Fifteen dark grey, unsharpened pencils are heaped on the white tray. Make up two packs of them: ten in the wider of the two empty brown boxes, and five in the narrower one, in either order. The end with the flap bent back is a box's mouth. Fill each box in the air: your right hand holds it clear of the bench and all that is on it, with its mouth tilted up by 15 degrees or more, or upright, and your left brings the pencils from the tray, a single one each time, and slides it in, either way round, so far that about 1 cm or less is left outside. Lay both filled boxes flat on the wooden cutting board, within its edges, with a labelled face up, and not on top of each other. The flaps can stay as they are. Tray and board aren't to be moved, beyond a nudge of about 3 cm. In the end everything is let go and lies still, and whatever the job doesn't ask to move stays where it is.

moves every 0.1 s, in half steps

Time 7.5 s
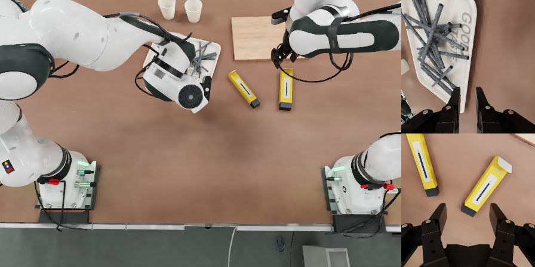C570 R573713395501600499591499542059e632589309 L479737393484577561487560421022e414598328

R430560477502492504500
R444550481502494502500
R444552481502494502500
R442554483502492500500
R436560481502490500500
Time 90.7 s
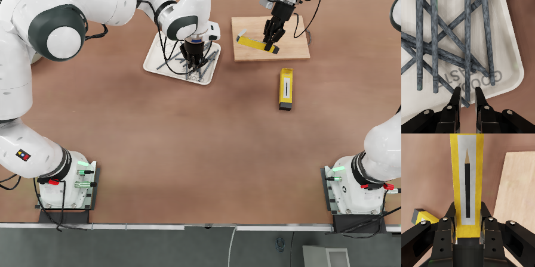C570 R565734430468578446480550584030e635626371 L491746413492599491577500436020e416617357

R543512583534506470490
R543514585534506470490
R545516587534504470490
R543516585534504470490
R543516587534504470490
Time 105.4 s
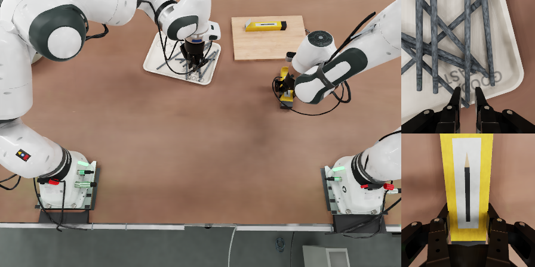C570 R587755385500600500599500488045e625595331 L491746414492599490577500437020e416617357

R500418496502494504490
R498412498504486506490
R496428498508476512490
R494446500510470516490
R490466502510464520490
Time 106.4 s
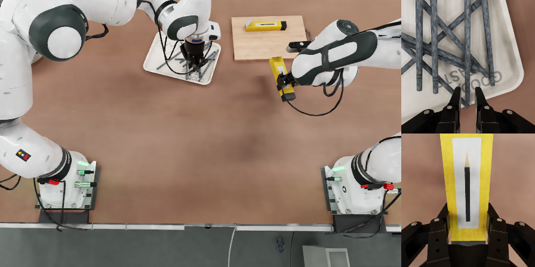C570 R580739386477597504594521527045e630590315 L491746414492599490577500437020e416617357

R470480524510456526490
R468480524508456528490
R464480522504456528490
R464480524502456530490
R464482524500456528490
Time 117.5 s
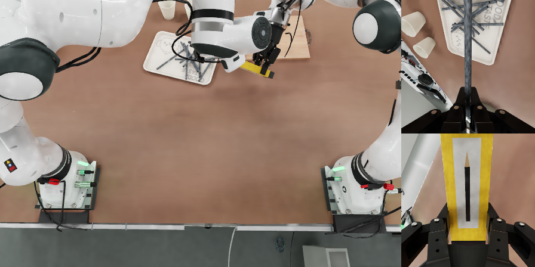C570 R555732397471549418456570557045e616627368 L493691401453573550474542413007e419601330

L496496500
L496498498
L496498498
L496498498
L496498498
L496498498
L496500500
L498504500
L502512502
L506518504
L514522504
L522526504
L530530504
L538532503
L546534505
L550534507
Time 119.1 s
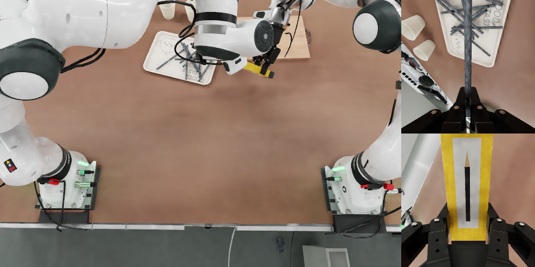C570 R555732397471549418456570557045e616627368 L496694400453573550472542413007e421603331

L556538507
L562540507
L572548509
L582552509
L590558509502494500493
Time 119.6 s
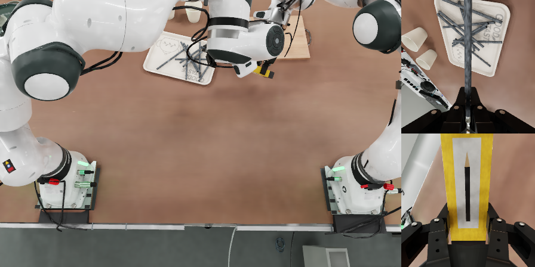C570 R555732397471549418456570557045e616627368 L505699401454574550472541413007e428610333

L594564509502494500493
L592564507502494500493
L588564507502494500493
L576554507504494500493
L564546507504494500493
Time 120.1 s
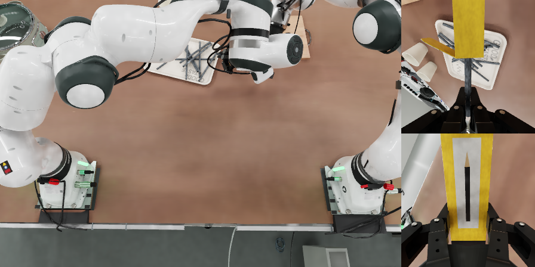C570 R555732397471549418456570557045e616627368 L518708401454574549473541413007e439624335

L548536505504496500514
L536528504502496500511
L524520504502498500511
L516514504
L504504502
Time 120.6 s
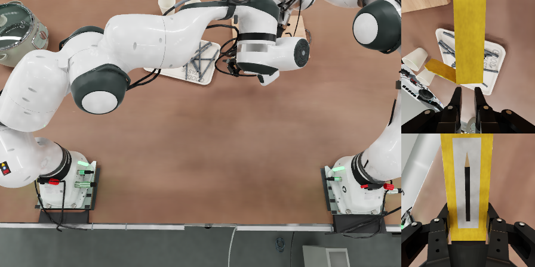C570 R555732397471549418456570557045e616627368 L523711401454574549474541413018e443629335

L494498500
L474484498
L456468497
L434462499502494496500
L416460501500490492500
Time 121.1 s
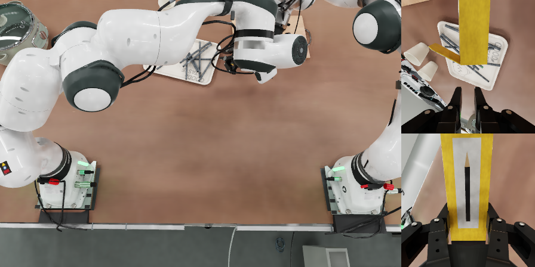C570 R555732397471549418456570557045e616627368 L518706401453573550474542413018e440625335

L410480505498484482500
L410502505494478474500
L414532507490470466500
L422554511487464462500
L430568515485460458500
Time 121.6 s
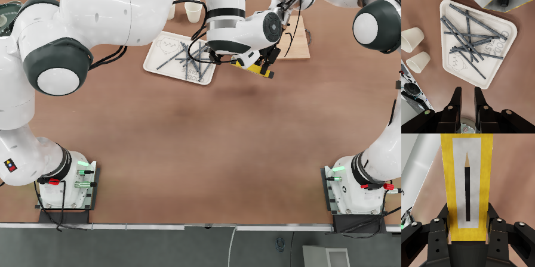C570 R555732397471549418456570557045e616627368 L505705407458580543492544410018e427611337

L438574517485456456500
L442576519483454458500
L444572519483454458500
L444570523481454458500
L446568525479452460500
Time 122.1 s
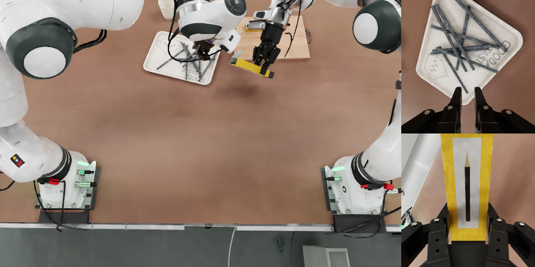C570 R555732397471549418456570557045e616627368 L494718414470592526523533409018e418607343

L444566527477452462500
L446566529477450462500
L464548518484462472500
L466548518484462474500
L468552520482462472500
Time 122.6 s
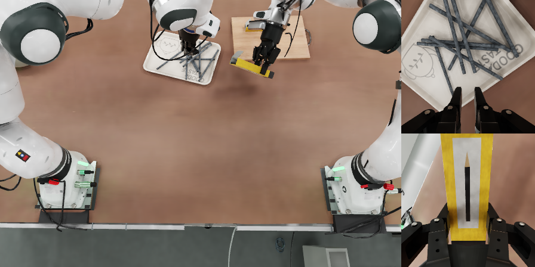C570 R555732397471549418456570557045e616627368 L483728421482598509548517414018e411607349

L470560522482462472500
L468568528482464474500
L476572524484470478500
L488570520486476480500
L502566510490484484500
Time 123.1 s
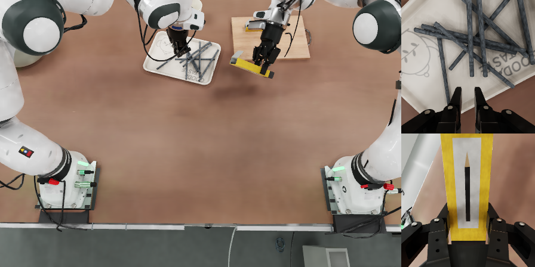C570 R555732397471549418456570557045e616627368 L476738425491600499562505422018e408609354

L510562504492488488500
L514556500494492490500
L514550500496492492500
L512540504496492492500
L510536506498492492500
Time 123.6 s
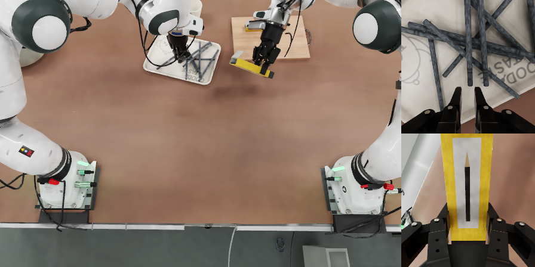C570 R555732397471549418456570557045e616627368 L476746424493600497563502423018e408613358

L510532508498492494500
L508532508498492494500
L506528508498492494500
L508530510500492494500
L508530510500492494500
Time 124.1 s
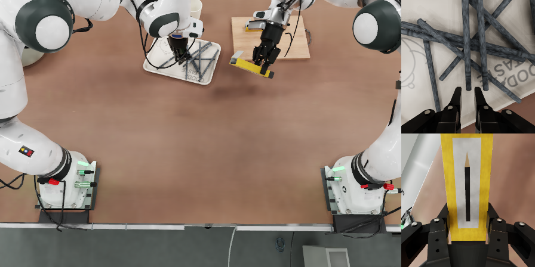C570 R555732397471549418456570557045e616627368 L476749424493600496563501423018e409614359

L506528510500492494500
L506526510500492494500
L506522510500492496500
L504518510500492496500
L506516510500492496500
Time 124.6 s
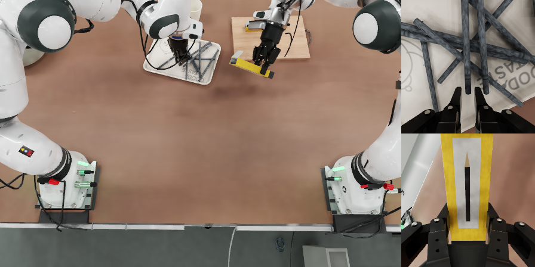C570 R555732397471549418456570557045e616627368 L476750424494600496563501423018e409615360

L506516510500492496500
L506516510500492496500
L506514508500492496500
L508510504498494496500
L508504502
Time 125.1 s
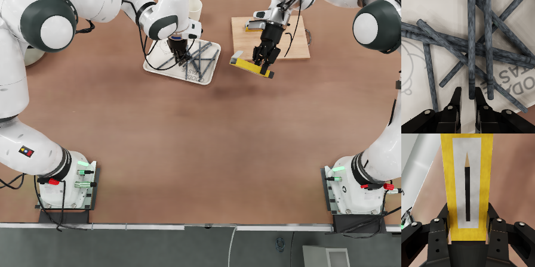C570 R555732397471549418456570557045e616627368 L476752425496600496565500424018e409616360

L508500500
L506498502
hold
hold
hold
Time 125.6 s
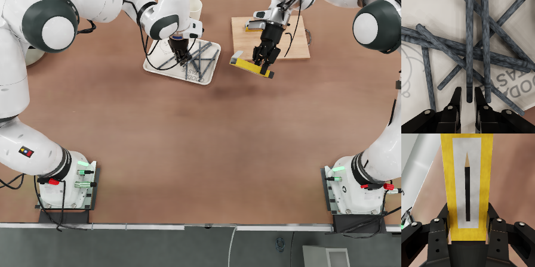C570 R555732397471549418456570557045e616627368 L477752425496600496566499425018e410616360

hold
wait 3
L498498498500500502482
L498498498500500502482
L498498498500500502483
L498498498500500502493
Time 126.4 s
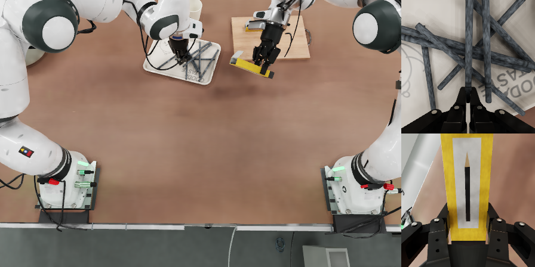C570 R555732397471549418456570557045e616627368 L477752425496600496566499425007e410616360

L498498498500500502493
L498498500500500500493
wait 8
L498494500
L498488500
L500468498502502502493
L500448494504504504493
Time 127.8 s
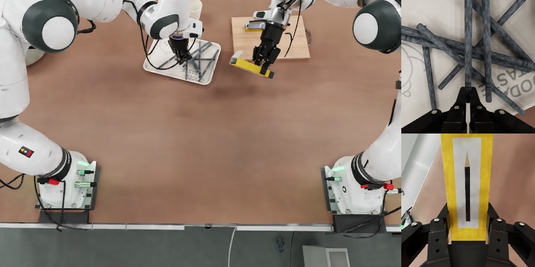C570 R555732397471549418456570557045e616627368 L477751425496600496566500425007e410615360

L500422486510510510493
L502404478516516516493
L502400468524524526493
L497404462530530532493
L495410460532532534493
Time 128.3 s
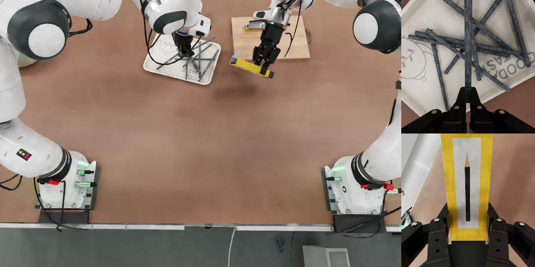C570 R555732397471549418456570557045e616627368 L480736422485599507556514418007e411609351

L491416460532532536493
L490420466532532536493
L488422470531532538493
L490422472529534538493
L494420472524536536493
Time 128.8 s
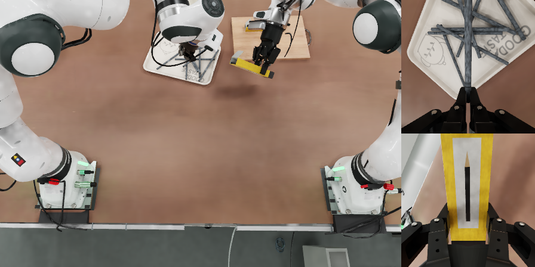C570 R555732397471549418456570557045e616627368 L481722415467591527532538413007e413603340

L496412470520538536493
L500402468514542536493
L501390462508546536493
L507382460502548536493
L513380462500548534493
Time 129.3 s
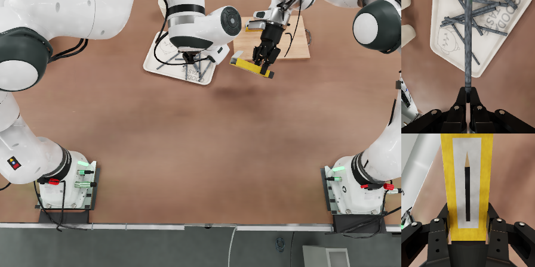C570 R555732397471549418456570557045e616627368 L482705406457581540502545411007e413599332

L520382464498546534493
L528404474500540530493
L534424482500534526493
L534454494502524518493
L530474504502516512493
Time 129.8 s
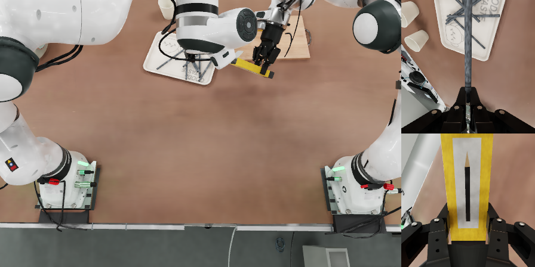C570 R555732397471549418456570557045e616627368 L486689399454576546480542411007e412597326

L526488510504512510493
L520496514504510508493
L518500516504510508493
L516500514504508506493
L516498514504508506493
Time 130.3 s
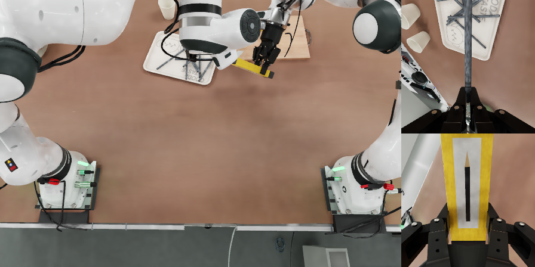C570 R555732397471549418456570557045e616627368 L487689399454575547478541412007e413597327

L514496512504508506493
L514496512504508506493
L512498510502506504493
L510500506
L504500504
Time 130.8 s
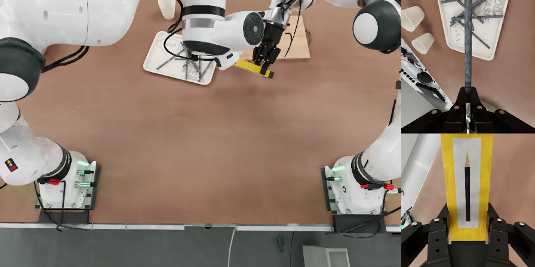C570 R555732397471549418456570557045e616627368 L489688400454574549474542413007e414598327

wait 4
L502502500
L506506502
L514512502
L522518504502500500493
L530522504
